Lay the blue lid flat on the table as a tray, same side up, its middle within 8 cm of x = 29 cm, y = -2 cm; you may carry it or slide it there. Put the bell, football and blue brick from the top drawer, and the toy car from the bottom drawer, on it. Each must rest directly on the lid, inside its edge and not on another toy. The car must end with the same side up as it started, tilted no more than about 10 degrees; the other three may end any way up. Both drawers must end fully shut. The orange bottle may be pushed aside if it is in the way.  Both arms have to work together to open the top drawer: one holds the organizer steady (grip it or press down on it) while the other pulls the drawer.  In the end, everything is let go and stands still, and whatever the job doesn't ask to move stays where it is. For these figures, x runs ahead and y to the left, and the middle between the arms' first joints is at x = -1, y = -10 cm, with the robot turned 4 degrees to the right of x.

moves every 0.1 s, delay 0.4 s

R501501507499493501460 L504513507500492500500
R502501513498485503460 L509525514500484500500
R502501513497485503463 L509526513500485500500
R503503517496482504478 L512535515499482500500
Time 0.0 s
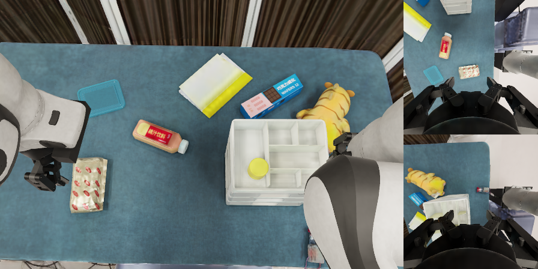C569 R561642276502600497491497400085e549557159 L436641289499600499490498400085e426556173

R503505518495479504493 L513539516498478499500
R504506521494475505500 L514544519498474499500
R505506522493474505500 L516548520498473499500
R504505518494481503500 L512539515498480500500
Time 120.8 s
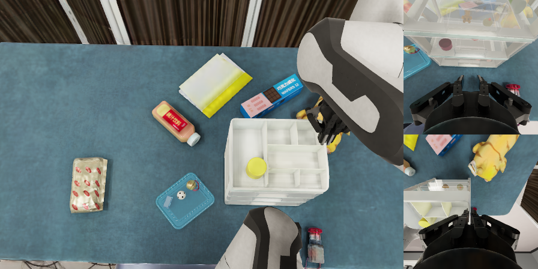C569 R568657305500594465600499498005e555551217 L542705266506583556600493499036e481570188

L498503501
hold
hold
hold
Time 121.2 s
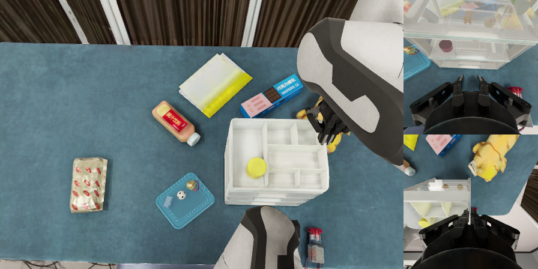C569 R568657305500594465600499498005e555551217 L542706268505582557600494499036e482572187

hold
hold
hold
hold
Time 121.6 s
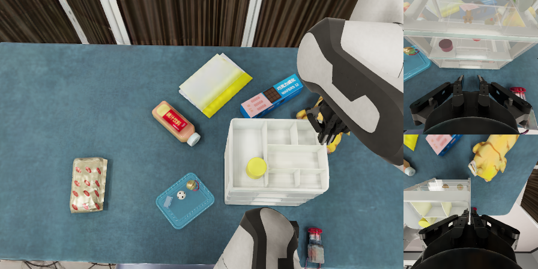C569 R568657305500594465600499498005e555551217 L541707268505581558600495499036e483573185

hold
L502504505499500502500
L505508512499501505500
L504510518499500505500
L504510522499500505500e515511512
L505507518500499503500e513511505
L505506516
L507508513
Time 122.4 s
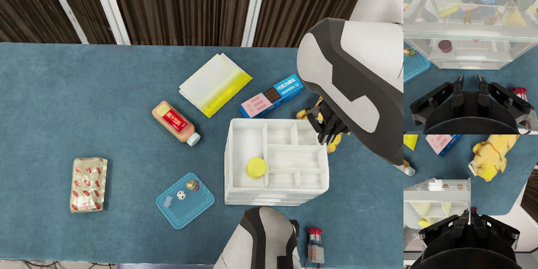C569 R568657305500594465600499498005e555551217 L541708269504582557600496498036e483573186

L508508512
L506507514
L504506514e511513498
L502505514e510512498
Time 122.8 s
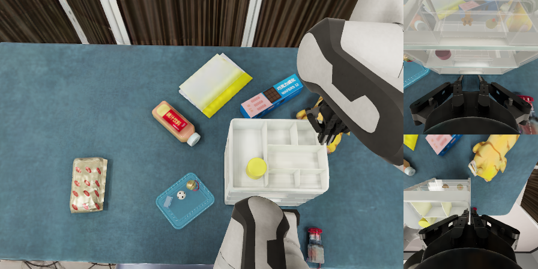C569 R568657305500594465600499498005e555551217 L541708274502583556600499498036e485574189

L501504513
L500505510
L501504509
L501504507
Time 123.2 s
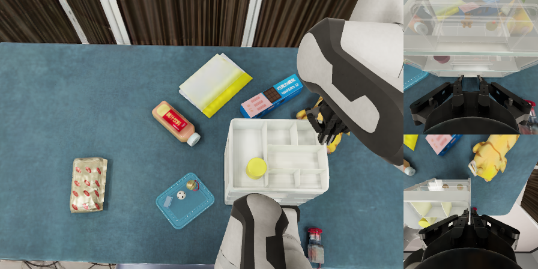C569 R568657305500594465600499498005e555551217 L541708276501583556600499499036e486575189

L501504506
L502504506
L501504506
L502504506
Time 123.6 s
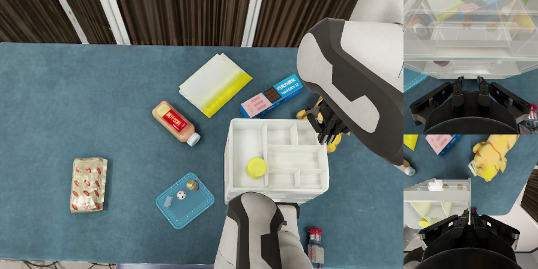C569 R568657305500594465600499498005e555551217 L541708277501583556600500498036e487576189

L502503505
L502502504
L502502504
L502502504
L502501504
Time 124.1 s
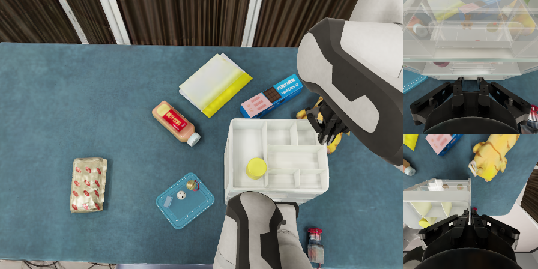C569 R568657305500594465600499498005e555551217 L541709278502582557600500498036e488577189

L502501503
L501500503
L501500503
L501499503
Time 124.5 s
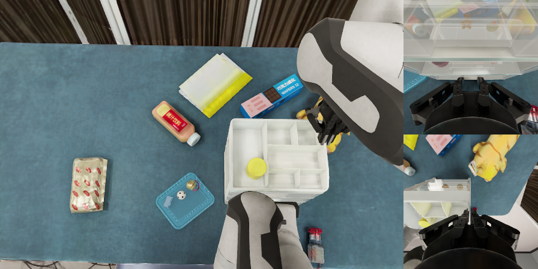C569 R568657305500594465600499498005e555551217 L541709278501582557600500498036e488577189

L501499502
L501499502
L501499502
L501499502
L501499502
L501499502
L501499502
L501499502500500500540
L501499502500500500540
L500499502500500500540
L500499502500500500540
L500497501500500500531
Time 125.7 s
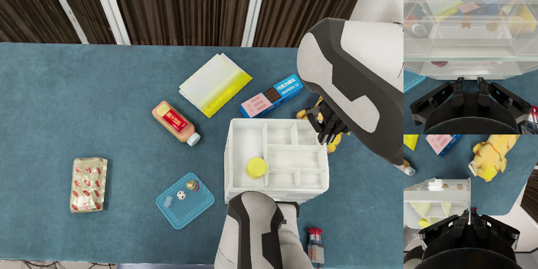C569 R568657305500594466600499498005e555551217 L542710278501582557600500498036e488578189

L500496500500500500531
L500496500500500500531
L500496500500500500531
L500496500500500500531
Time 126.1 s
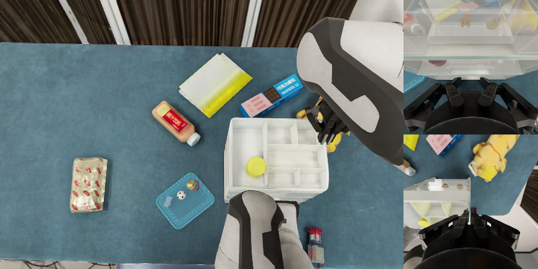C569 R567657305500594466600499498005e555551217 L542710279501582557600500498054e489578189

L500496500500500500531
L500496500500500500531
L499495494500500500531
L497495489500500500531
L497495483499500500531
L497497478499500500531
L495497471497499500531e486489488
L494497466495500500532
L492496465494500500531
R499499502 L494497466493500500531
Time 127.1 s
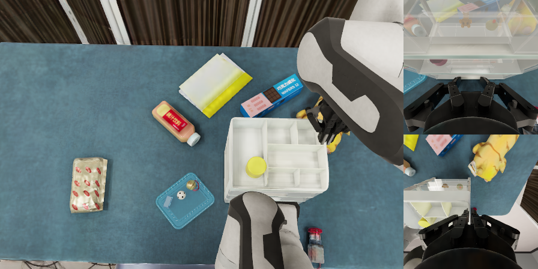C569 R568657305500594466600499498005e555551217 L542710278501582558600501498053e488578188

R499499502 L495498468493500500531
R499499502 L496498470493500500531
R500499502 L497499471493500500532
R500499502 L498499470493500500532
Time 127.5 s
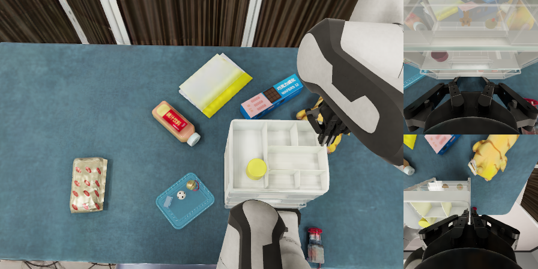C569 R568657304500594465600499498005e555551217 L542710274501582557600500498053e487578186

R500499502 L499500470493500500532
R500499502 L499500470493500500532
R500499502 L499500473494500499532
R500499502 L499500475494500499531e489489500
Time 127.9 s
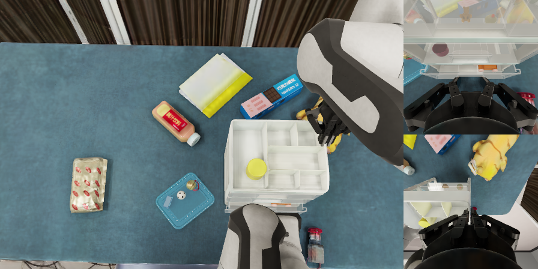C569 R568657304500594465600499498005e555551217 L542710271501583556600501498053e486576186

L499500477495501499531
L498500478495501499531
L498500479496501499531
L498500480496501499531
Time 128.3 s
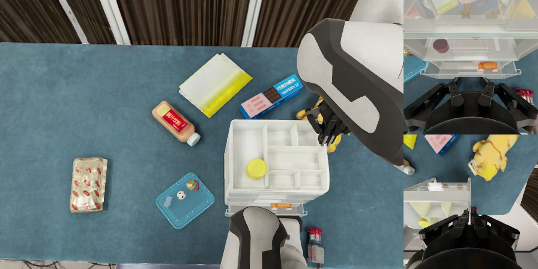C569 R568657304500594465600499498005e555551217 L542710269500584554600501499053e485575186

L498500481496501499531
L498500486497501500531
L498500492497500500531
L499500498499500500531
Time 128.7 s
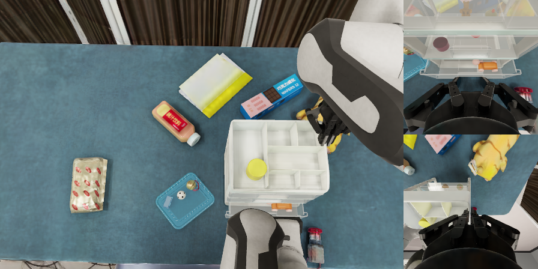C569 R568657304500594465600499498005e555551217 L542710268500585553600501499053e484574186

L499500502500500501531
L499501504500500501531
L499501504500500501531
L499501504500500501531
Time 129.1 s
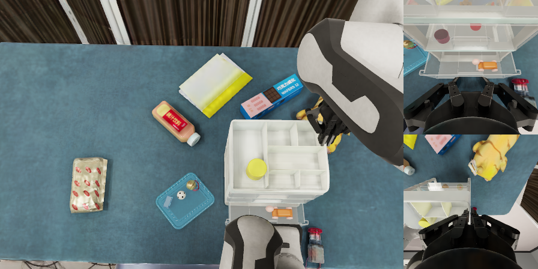C569 R568657304500594465600499498005e555551217 L541710263502586550600499498053e482573186

L499501504500500501531
L500501503500500501531
L500501502500500500531
L501501501501499500531
L501501501501499500531
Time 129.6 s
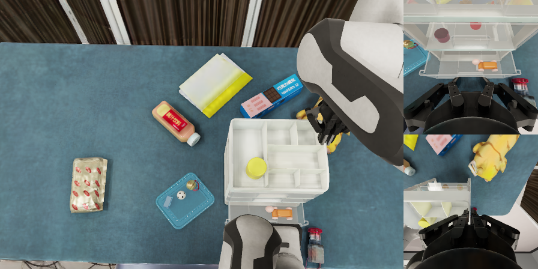C569 R567657305500594466600499498005e555551217 L541709263501587550600500498053e482572186

L501501501501500500531
L501501501501500500491
L501501501501500500491
L501501501501500500491
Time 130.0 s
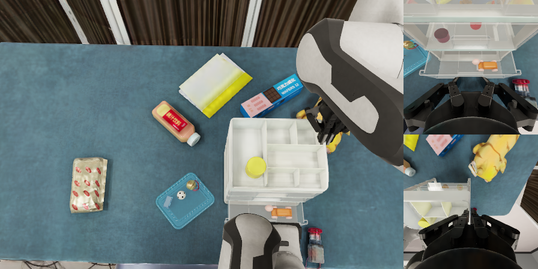C569 R567657305500594466600499498005e555551217 L541710264501587550600500498053e482572186

L501501501
L501501501
L499501501
L498502501
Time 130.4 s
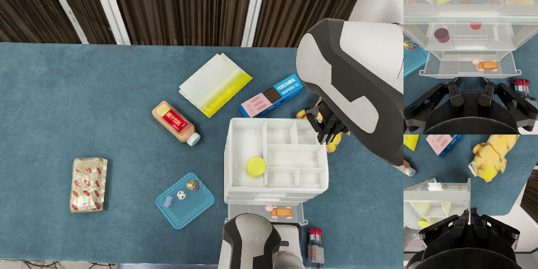C569 R567657305500594466600499498005e555551217 L541710264501587550600500498053e482572186

L498502501
L500500500
hold
hold
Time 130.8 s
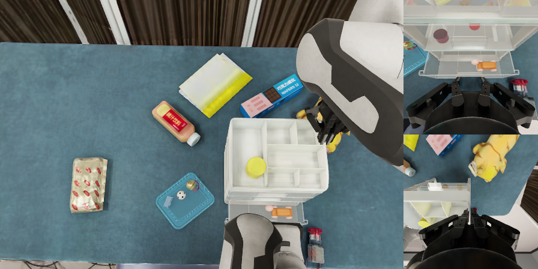C569 R568657305500594466600499498005e555551217 L542709264501587550600500497045e482572187

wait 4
L496495490494500500500
L491489479488500500500
L492476477485500500500
L495463477483500500500
L496452489484501499500
L495445501485501498500
L497459516490501498500
L499475526494502498500
L501495531497502499500
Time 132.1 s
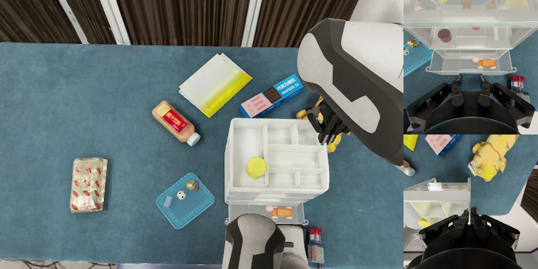C569 R568657305500594466600499497005e555551217 L541705260499589545600502499045e477567191

L501508536500502500500
L502524521502502500500
L504536508503502499500
L503531495500502500500
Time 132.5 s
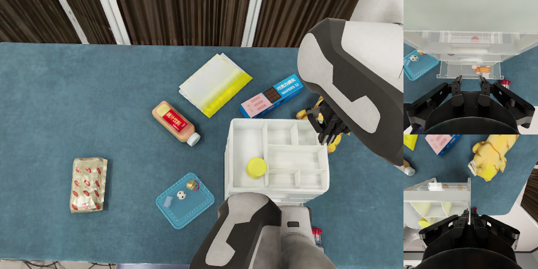C569 R568657304500594465600499497005e555551217 L542693266500593538600500500045e467558201

L502521488496502500500
L503506483491501500500
L506493482487501498500
L503490476481501498500
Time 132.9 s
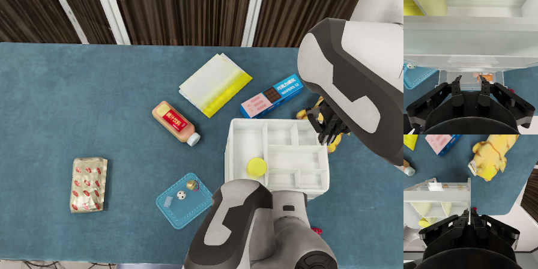C569 R568657304500594465600499498005e555551217 L541697272500592538600500499045e471560203

L502490470478501498500
L501490470479501497500
L499490474483501497500
L498491478487501497500
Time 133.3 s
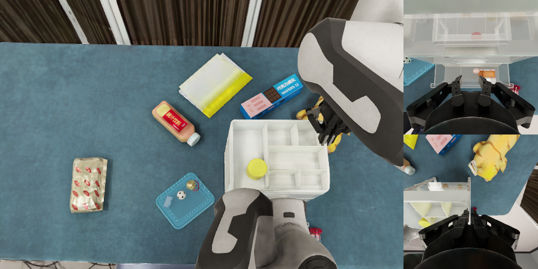C569 R568657304500594465600499498005e555551217 L541702267498594533600503499045e474562204

L497492481490501497500
L497492485493501498500
L497493486494501498500
L498494486494501497500
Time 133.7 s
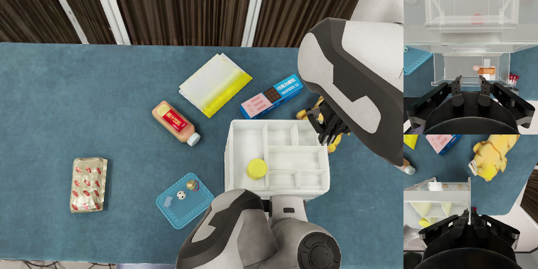C569 R568657304500594465600499499005e555551217 L541702261497599517600503499045e470560209

L498495486494501497500
L498496486494502497500
L497496488495501498500
L496495491495501498500
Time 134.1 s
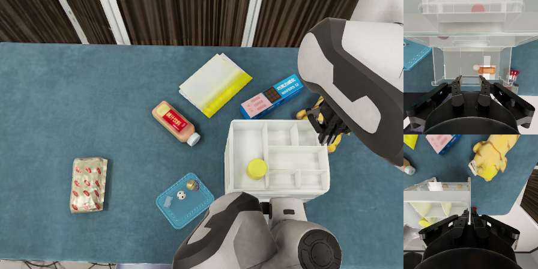C569 R568657304500594465600499499005e555551217 L541702257497599512600503499045e469559210

L496494493496501498500
L496494495496501497500
L496494495496501497500
L496494495496501497500
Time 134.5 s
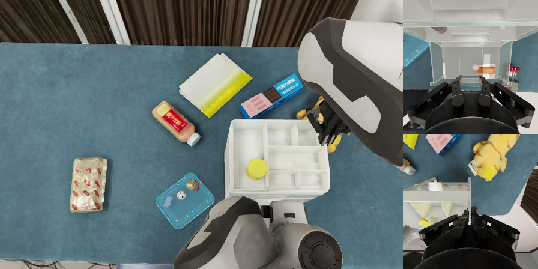C569 R568657304500594465600499498005e555551217 L542702255497599510600503499045e469559210

L496494496497501498500
L497494497
L498495498
L500497498
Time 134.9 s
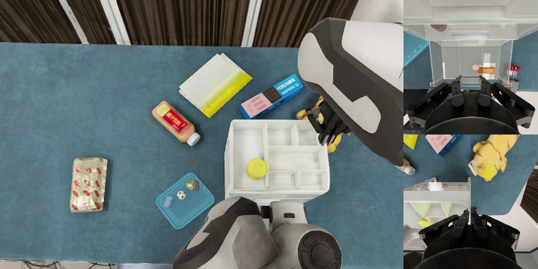C569 R568657304500594465600499498005e555551217 L542702254498600509600502499045e469559210

hold
hold
L501502501
L501502501
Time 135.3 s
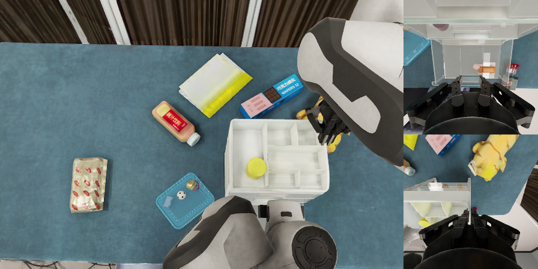C569 R567657304500594465600499497005e555551217 L541701253499600506600501498045e467558211

L501502501
L501502501
L501502501
L501502501
L501502501
L496490503
L492477504
L501473507502500498500
L511470508503500495500
L511476505502500495500
L514489506504501492500
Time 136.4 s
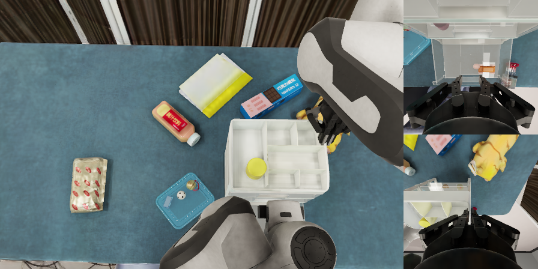C569 R567656304500594465600499497005e555551217 L540700253500600506600500498045e465557212

L515499508506501489500
L515506509507502488500
L509509505505501491500
L508509504505501493500
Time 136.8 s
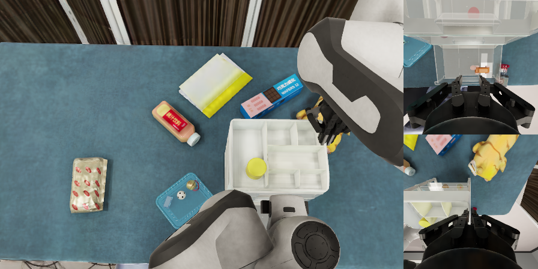C569 R567657304500594465600499497005e555551217 L543694255505600507600495497045e462555212

L509507504504501493500
L511505505504501493500
L511504505504502493500
L511504505504502494500
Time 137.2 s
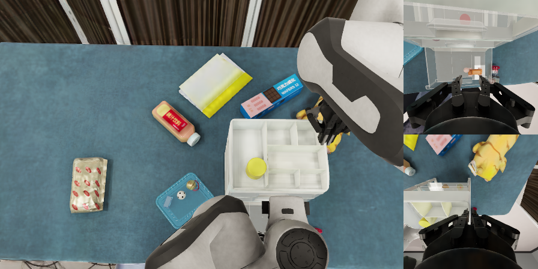C569 R567657304500594465600499498005e555551217 L547694256515598512599485496045e462556212

L511503505504501494500
L509504504504501495500
L506504504503501497500
L503504504
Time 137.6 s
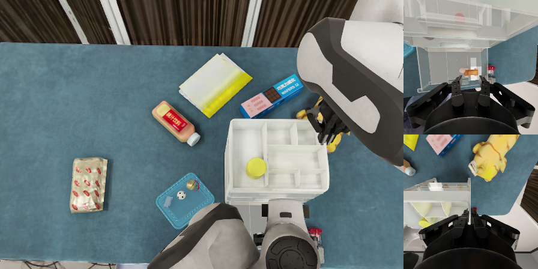C569 R567657305500594466600499498005e555551217 L550694256522596514597478494045e464556212

L502504504
L501503505
L501503504
L501503504
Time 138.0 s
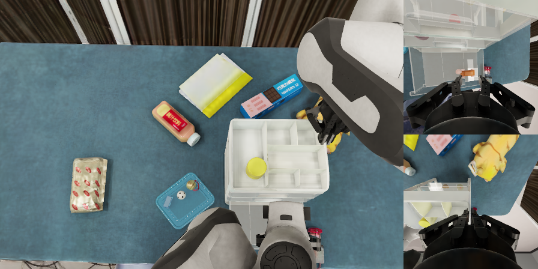C569 R567657305500594466600499498005e555551217 L552694256527595516596474493045e465557212

L501503502
L501502501
hold
hold
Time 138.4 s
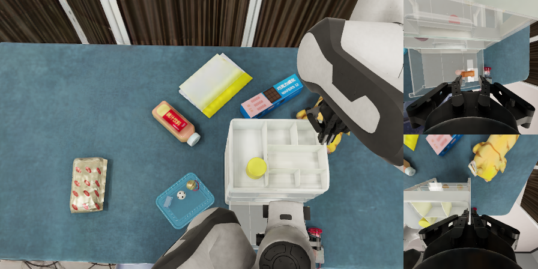C569 R568657305500594466600499498005e555551217 L552694257527595517596474492045e466557212

L502499500
L502498500
L502499500
L502499500
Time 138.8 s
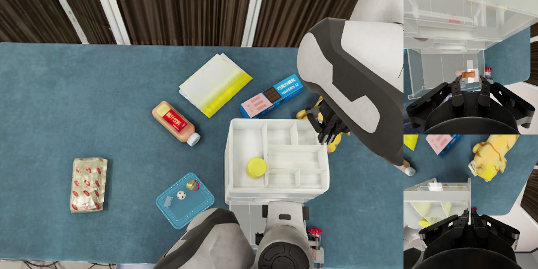C569 R568657305500594466600499498005e555551217 L552695257527595517596474492045e467558212

L501499500
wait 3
L502505502500500500521
L504510503500500500521
L504515505500500500521
L505520507501500500509
L504523508
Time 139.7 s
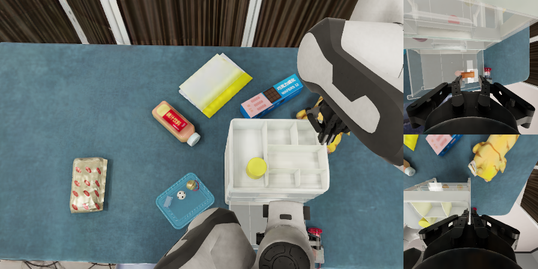C569 R568657305500594466600499498005e555551217 L553695257528595517596473492045e467558212

L504524508
L505522507
L505520506
L505517504
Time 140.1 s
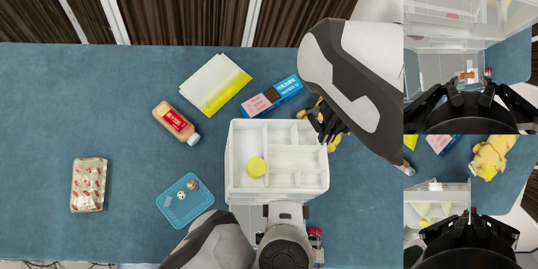C569 R568657305500594466600499498005e555551217 L553698258528595517596473492066e469559214

L504515503
L503513502
L503511502
L502509501
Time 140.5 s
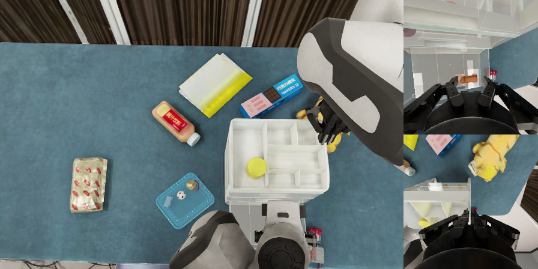C569 R568657305500594466600499498005e555551217 L554705259527595517596474492066e475563216

L502507501501500501500
L500504500501500502500
L498501500501500503500
L494499499501499505500
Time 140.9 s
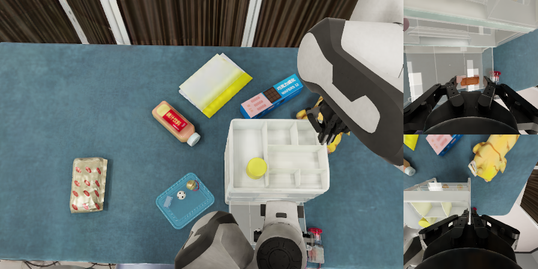C569 R568657305500594466600499498005e555551217 L554708259527595517596474493066e477565218

L490498498500499506500
L487497498500498506500
L486495497500498506500
L486494497500497505500
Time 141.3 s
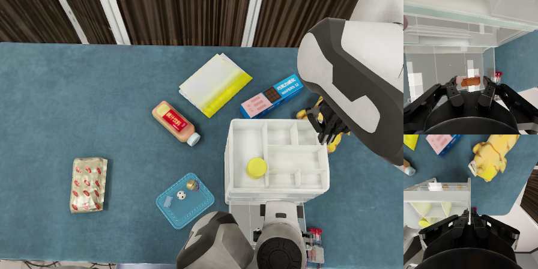C569 R568657305500594466600499498005e555551217 L553709260525595518597476492066e478565217

L487494496499497504500
L490493496499498504500
L492492496499498504500
L498489497499498504500
